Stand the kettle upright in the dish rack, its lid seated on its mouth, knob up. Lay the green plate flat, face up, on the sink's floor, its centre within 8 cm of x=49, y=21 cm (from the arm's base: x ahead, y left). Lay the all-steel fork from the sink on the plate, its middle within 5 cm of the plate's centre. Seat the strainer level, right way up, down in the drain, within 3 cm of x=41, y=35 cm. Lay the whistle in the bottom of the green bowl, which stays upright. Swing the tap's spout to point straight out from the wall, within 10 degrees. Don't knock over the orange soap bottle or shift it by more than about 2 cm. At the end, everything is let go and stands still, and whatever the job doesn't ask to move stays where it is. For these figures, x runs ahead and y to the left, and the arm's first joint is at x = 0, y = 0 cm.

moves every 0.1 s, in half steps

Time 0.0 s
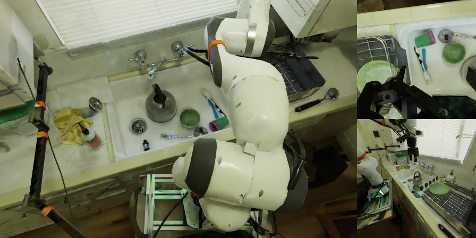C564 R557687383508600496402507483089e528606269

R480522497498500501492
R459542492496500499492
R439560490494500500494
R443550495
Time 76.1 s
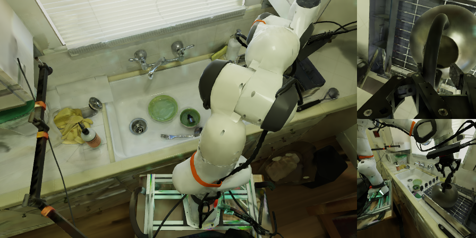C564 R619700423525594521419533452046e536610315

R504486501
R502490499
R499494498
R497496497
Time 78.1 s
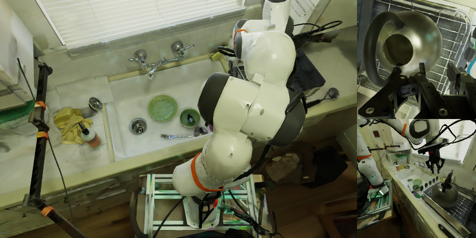C564 R598702413527596505419526447039e535606303

R433562463488502491500
R442552470491502493500
R440554469490502491500
R440556469488502491500
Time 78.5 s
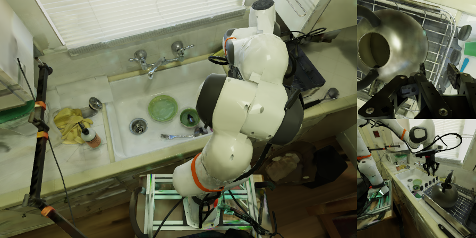C564 R590710409529596499420523445039e534606304

R435564466486502492500
R445552473490502491500
R448556474490502491495
R448562474488502490495
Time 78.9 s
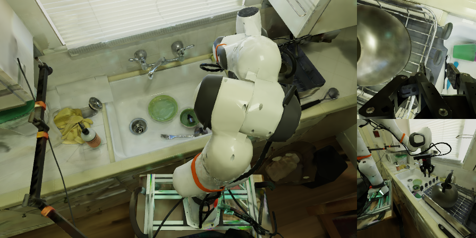C564 R581718405529595493420520444036e533606304

R443570472486502490500
R454560478488502490500
R453564481487502488500
R452566479487502488500
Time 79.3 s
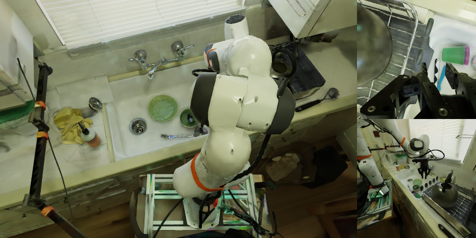C564 R573726402530595486420517443034e531607308

R445574477487502488500
R455562482490502489500
R455566482490502489500
R453568481488502490500
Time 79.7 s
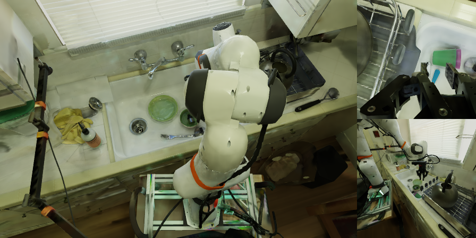C564 R565735399532593480420515441034e528608313

R446576479486502490500
R453566483488502491500
R451572482488504491500
R448574481489504493500
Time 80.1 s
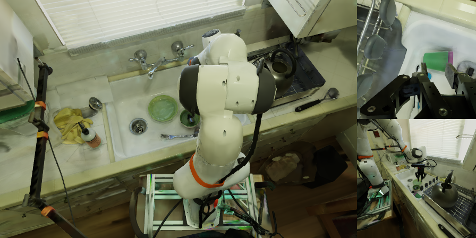C564 R558744396534590474421512440034e524611319

R444582480487506494500
R452570485491504493500
R453574487491504493500
R452576492491504493500
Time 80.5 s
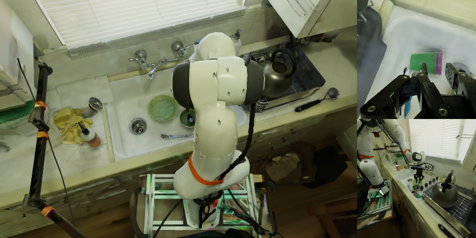C564 R551753392535588467421508439034e520614326

R449584493489504493500
R459572498493504492500
R459578498492504490500
R457582499490504491500
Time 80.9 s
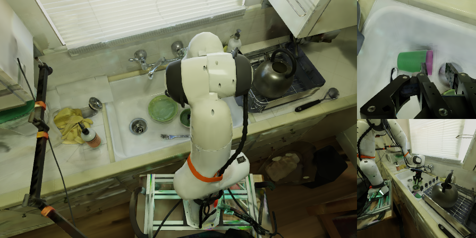C564 R544763389535585461421505439034e516619333

R452590496490504491500
R461576497493504492500
R460580495490504491500
R457582494490504491500
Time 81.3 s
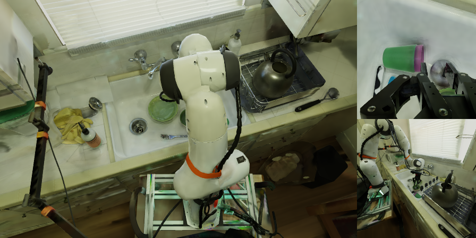C564 R538773388536583456420502439034e512626341

R455586493488504491500
R462574495490504491500
R466568495492504490500
R473560495492504490500
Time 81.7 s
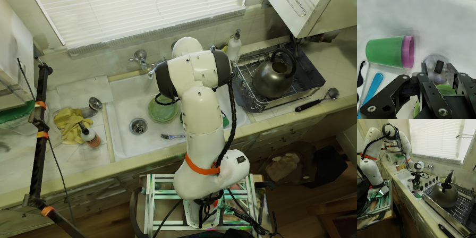C564 R532783386536580452420499440034e508633347

R475552494492504490500
R477546496495502491500
R480540497497502491500
R484534497497502491500
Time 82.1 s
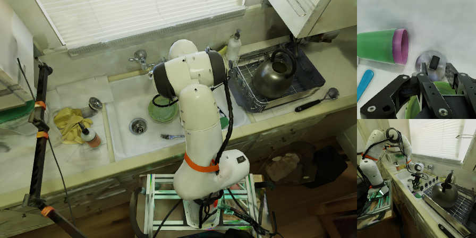C564 R529789385537578449420498439034e506638351

R486530497497504491500
R489526498499504492500
R489526498499504492500
R490526495499504492500
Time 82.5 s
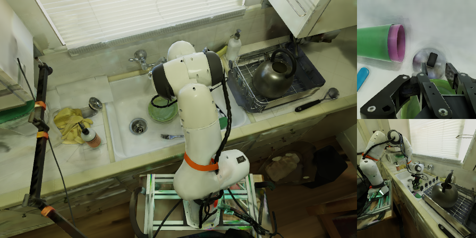C564 R527791385537577448420497440034e505641352

R492522495499504492500
R494518496499504492500
R497514497501502491500
R497510499501502491500
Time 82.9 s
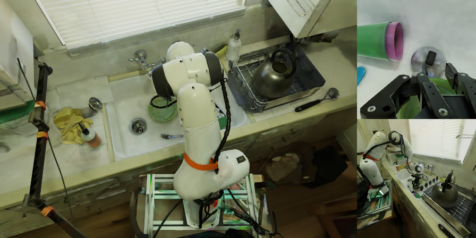C564 R526793385537576447420497440034e504642353

R497508499502502493500
R499508498502502493500
R499508498502502493500
R501506497
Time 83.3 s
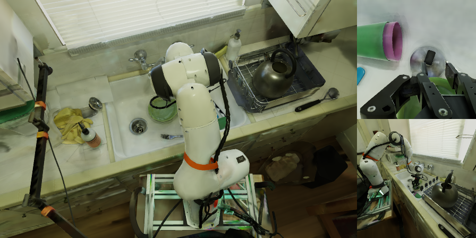C564 R526794384538576447419499441034e503643353

R502504499
R505500502
R508498504
R508496504
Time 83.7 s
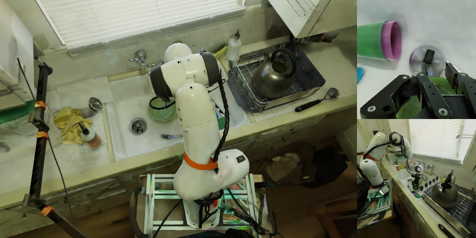C564 R525794384538575447419500441034e503644354

R507496502
R504498501
R504498501
hold
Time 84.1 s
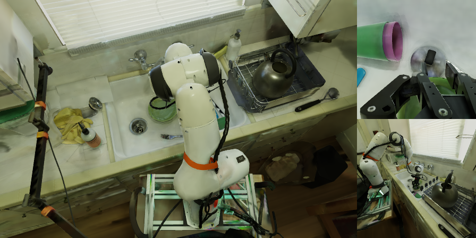C564 R526794385538575447419500441034e503644354

hold
hold
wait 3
R509518484
R521540469
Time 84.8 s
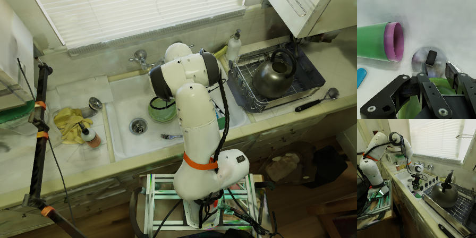C564 R527794384539575447419500441034e503644354

R527550463
R527556464
R522550473
R516542479
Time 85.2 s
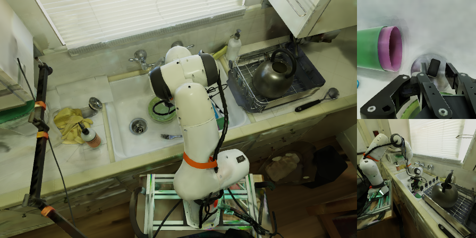C564 R530800379540574446420500440034e502647356

R513536483
R512534485
R509526488
R506520494
